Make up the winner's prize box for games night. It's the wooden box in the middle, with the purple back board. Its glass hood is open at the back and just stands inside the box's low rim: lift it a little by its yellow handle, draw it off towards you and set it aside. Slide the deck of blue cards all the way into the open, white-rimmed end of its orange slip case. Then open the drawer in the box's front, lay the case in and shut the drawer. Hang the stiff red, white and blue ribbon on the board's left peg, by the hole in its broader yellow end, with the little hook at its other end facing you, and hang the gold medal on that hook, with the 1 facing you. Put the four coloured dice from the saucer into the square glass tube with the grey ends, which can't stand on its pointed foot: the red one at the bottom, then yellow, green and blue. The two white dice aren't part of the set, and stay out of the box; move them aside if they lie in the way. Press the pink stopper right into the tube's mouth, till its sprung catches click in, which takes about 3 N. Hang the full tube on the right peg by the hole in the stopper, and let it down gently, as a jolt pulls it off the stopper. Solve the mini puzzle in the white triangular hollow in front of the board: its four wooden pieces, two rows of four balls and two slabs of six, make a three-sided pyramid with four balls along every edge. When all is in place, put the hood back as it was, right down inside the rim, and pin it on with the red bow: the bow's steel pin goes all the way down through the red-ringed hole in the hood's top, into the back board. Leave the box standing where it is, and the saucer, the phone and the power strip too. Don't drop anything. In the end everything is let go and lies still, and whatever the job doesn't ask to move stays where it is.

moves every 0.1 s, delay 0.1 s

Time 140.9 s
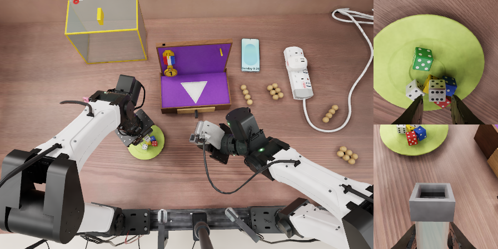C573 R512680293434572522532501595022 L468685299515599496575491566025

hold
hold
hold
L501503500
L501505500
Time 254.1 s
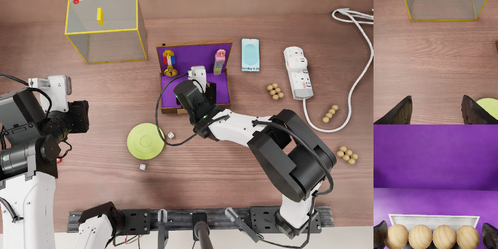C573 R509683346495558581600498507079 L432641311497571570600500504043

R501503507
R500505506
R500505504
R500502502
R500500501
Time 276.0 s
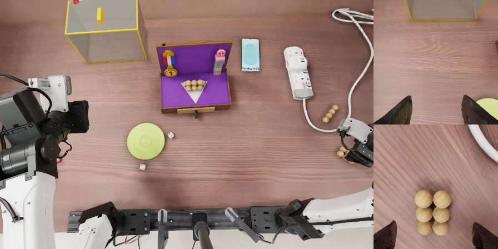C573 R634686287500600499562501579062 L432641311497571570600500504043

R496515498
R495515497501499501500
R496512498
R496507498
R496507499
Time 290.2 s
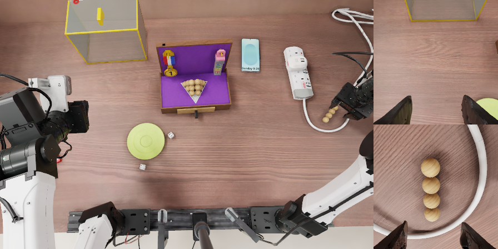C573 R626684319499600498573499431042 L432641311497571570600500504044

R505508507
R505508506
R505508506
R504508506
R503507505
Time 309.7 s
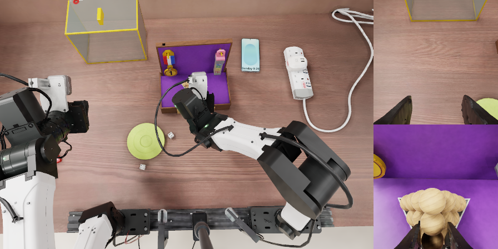C573 R509678338496557582600498506018 L432641311497571570600500504044

R499501500500500501490
hold
R499501499499500500514
R499501499499500500511
R499500499499499500507
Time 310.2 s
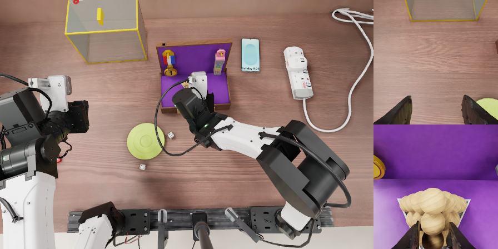C573 R509679339496556582600499505029 L432641311497571570600500504044

hold
hold
hold
R500494491
R500487482501498500500
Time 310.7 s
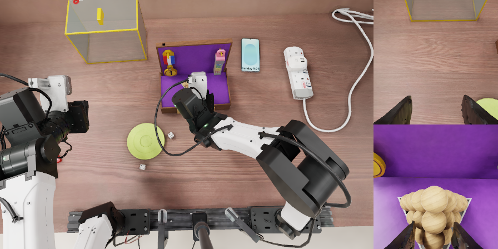C573 R509679338496558581600498506029 L432641311497571570600500504044

R499478482502499501505
R498470482504500503505
R500478486503501502514
R505489488501502501512
R507497490500502500506
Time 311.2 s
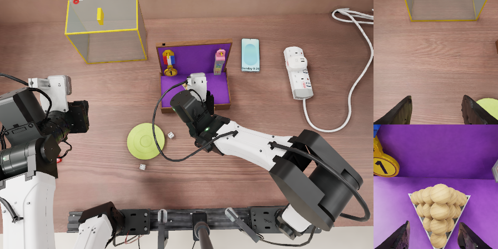C573 R508674334494557582600499507044 L432641311497571570600500504044

R506497492
R504495493
R504494493
R504494493
R504494493
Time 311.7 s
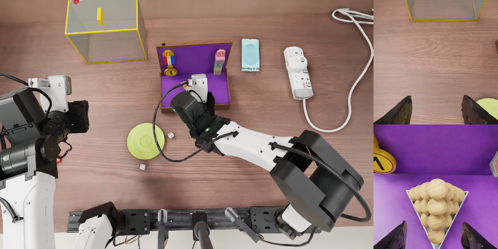C573 R509674333495558581600499507044 L432641311497571570600500504044

R503495496
R502497498
R502500499
hold
hold
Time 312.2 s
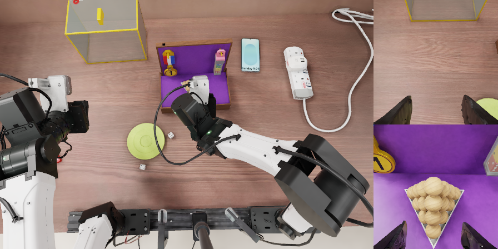C573 R509673332496557582600499506044 L432641311497571570600500504044

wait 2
R499498497 L501499508
R500497493 L502498516499502500500
R508493480 L504495543501501500500
R518490468500499499500 L504489565504500501500
R541488472500498500500 L504488577505499501500
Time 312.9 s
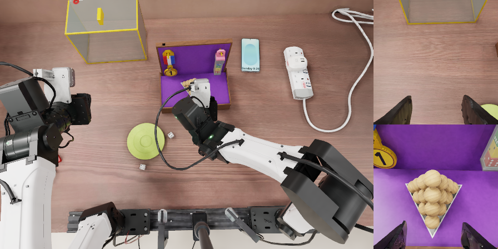C573 R512671326495557582600498507044 L433641323498571571600501502044

R559487483501497502500 L503490576504497500500
R569491486499494501500 L502489577505496500500
R570496485498490498500 L502488577506496500500
R563498481497486497500 L503488578506496500500
R560499480496483497500 L503489578506497500500
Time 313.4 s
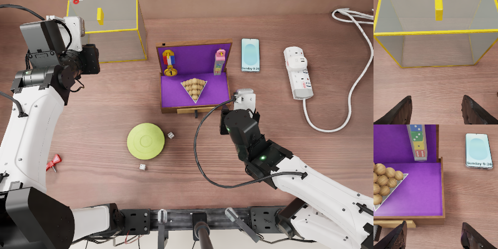C573 R543665317494555583600502506044 L435639356497567574600501503044

R556499479496481497500 L500493573505497500500
R553497479498479498500 L497496569503496500500
R549489482500477498500 L497507555502497500500
R547481485503475498500 L498516545502498500500
R525487489503474499500 L499516528503499500500
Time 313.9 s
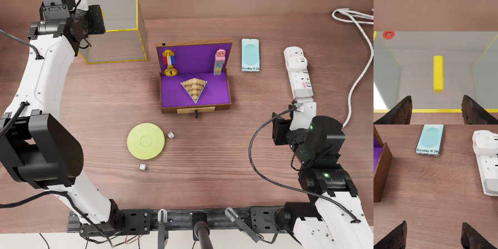C573 R578665308493562578600501507044 L434641382495564577600501506044

R505488494505473500500 L500509519504499500500
R490491498504477500500 L502501509503500500500
R490492502504484500500 L502501505
R491488506505489500500 L502503504
R496488506504493501500 L502503504
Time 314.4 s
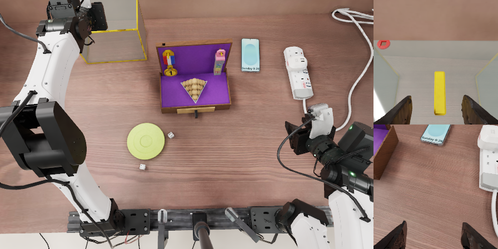C573 R580664305479561577597501526044 L434642386494561579600501507044

R498489506503495501500 L502503504
R499489506503495501500 L502503504
R498492504502496501500 L502503503
R498497502 L502501503
L502498502
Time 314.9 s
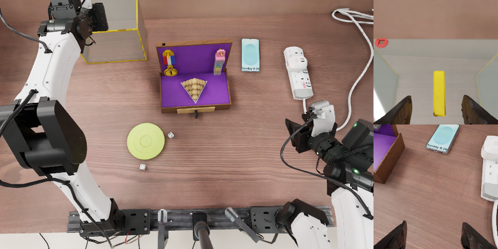C573 R579661306475558577595500530044 L434643386494562579600501506044

L500497502
L500498501
hold
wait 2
L500505501
L500510502
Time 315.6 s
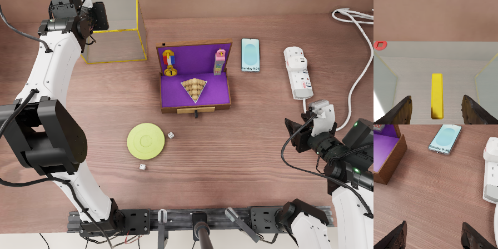C573 R579661306474558577595501531044 L435643387495561579600501506044

L500515503
L500519502
L500521500498499500500
L500520500
L500519497497499500500
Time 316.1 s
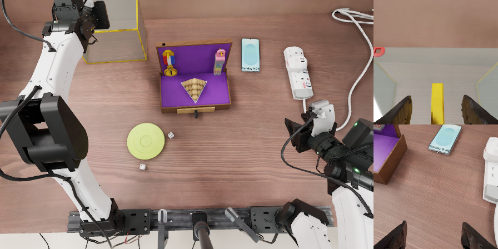C573 R579661306474558577595501531044 L434644390494557582600501507044

L501522496496500500500
L501524496496500500500
L501524496496500500500
L501522495496500500500
L501519494496500500500
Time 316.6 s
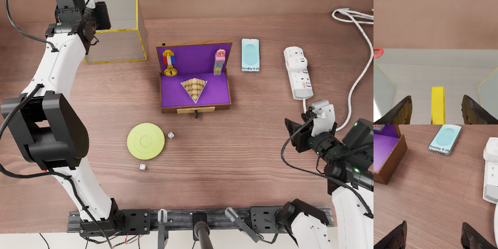C573 R579661306474558577595501531044 L434646391494557582600501507044

L501517494496500500500
L501516494496500500500
L501516494496500500500
L501513495497500500500
L501507497
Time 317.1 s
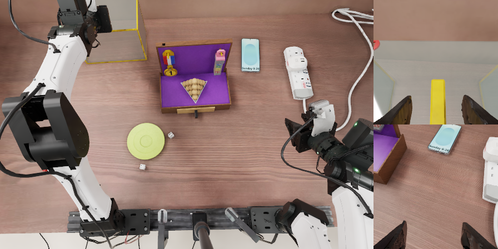C573 R579661306475558577595501531044 L434650390494559580600501507044

L500503499
hold
hold
L500499500500500500460
L500500500500500500460
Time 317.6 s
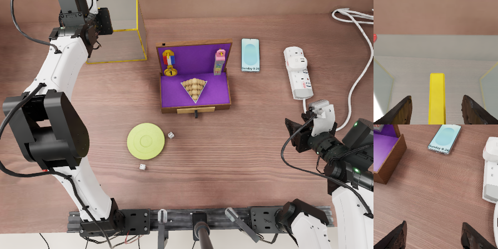C573 R579661306475558577595501531044 L435651390494560580600501507020

L500500500500500500480
L500499500500500500488
L500500500500500500488
L500500500500500500488
L500476500504500500490
L500452500508500501490
L500445499508500501490
L500438498508500501490
L500435496508500501490
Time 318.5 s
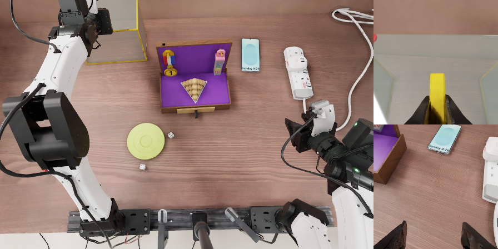C573 R579661306475558577595501531044 L435650389494562578600501507012

L500432495509500501490
L500436496509500501490
L500440496509500501490
L500443496509500501490
L500445496509500501490
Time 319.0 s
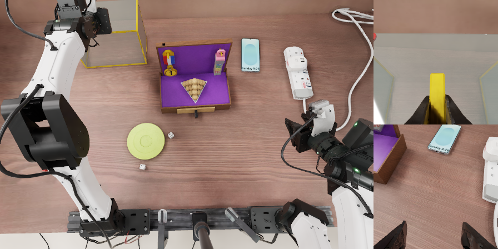C573 R579661306475558577595501531044 L435649386494566575600501507012

L499445497510500501490
L499445498510500501490
L499445499511500501490
L499445499511500501490
L499445499511500501490
L499445499511500501490
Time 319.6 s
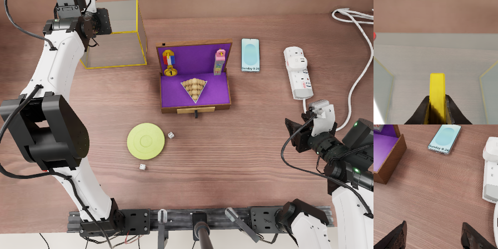C573 R579661306475558577595501531044 L435649386494567574600501507012

L499446501511501501490
L499448503512500501490
L499451505512500501490
L499460504510500501490
L500476504506501501490
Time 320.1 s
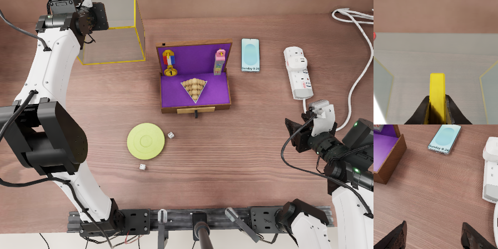C573 R579661306475558577595501531044 L435640385493563577600501508012

L500496502
L500511500
L500515500497500500490
L500515500497500500490
L500515500497500500490
L500515500497500500490
L500514500497500500490
L500514500497500499490
L500514500
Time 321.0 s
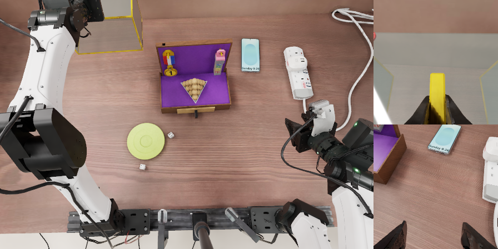C573 R579661306475558577595501531044 L435633386493558581600501507012

L500512500
L500510501
L499508501
L499506501
L499504500
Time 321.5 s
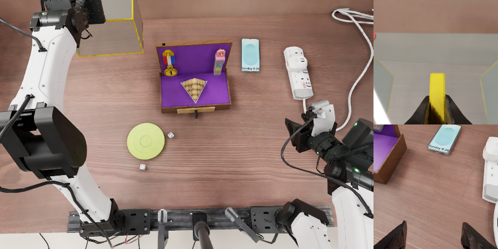C573 R579661306475558577595501531044 L435635386493560580600501507012

L500501500
hold
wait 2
L500505496499500500490
L501512491498500500490
L503508466
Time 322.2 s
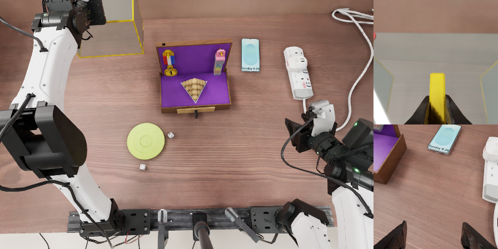C573 R579661306475558577595501531044 L435639385493561579600501507012

L506497443498499500490
L507476427
L507452428507499501490
L508454427507500501490
L509465427504500501490
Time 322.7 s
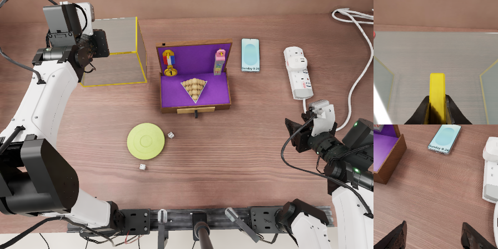C573 R579661306475558577595501531044 L437641359494566575600501508012

L511478427
L511485427
L511486429501500500490
L510484430
L512484434
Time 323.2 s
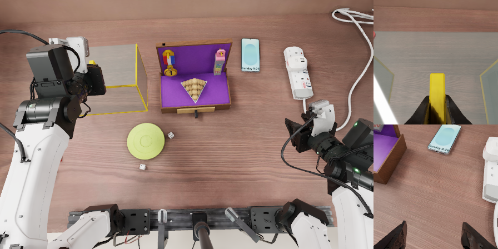C573 R579661306475558577595501531044 L441636327494567574600501507012

L515486437502500500490
L525490446
L534494454500499501490
L547495470500497502490
L554496480500494503490
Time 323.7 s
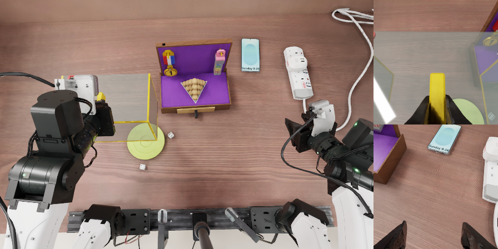C573 R579661306475558577595501531044 L456632305500566575600501498012

L553495488502490503490
L548489493505486503490
L543481502509484501490
L542478508511484500490
L543480512511485500490
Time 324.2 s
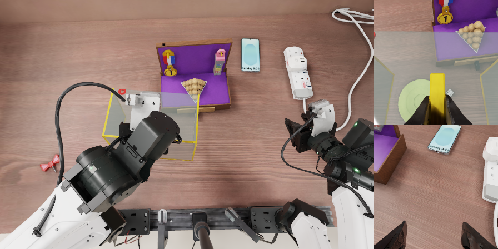C573 R579661306475558577595501531044 L486636299500570571600504495012

L545483513510487501490
L547484514510489502490
L548484514510490502490
L535485524510490501490
L522486534509490500490
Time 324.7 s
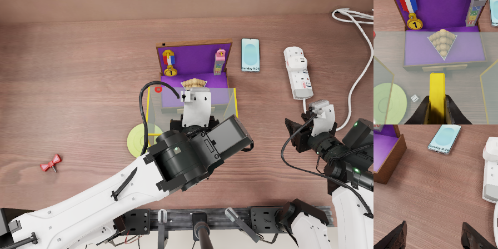C573 R579661306475558577595501531044 L510636302497570571600503501012

L504487542509492502490
L492488548508493503490
L485490546507495505490
L484493542506497507490
L488490534505500506490
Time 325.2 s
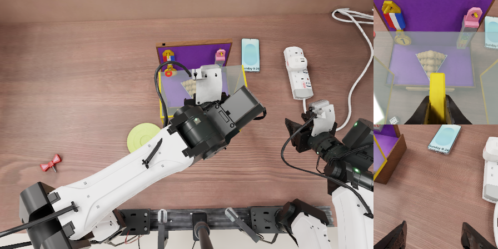C573 R579661306475558577595501531044 L513637318496567574600498508012

L491486528505501505490
L493485518505501505490
L495485512505500504490
L495486507504499504490
L494487507504498504490
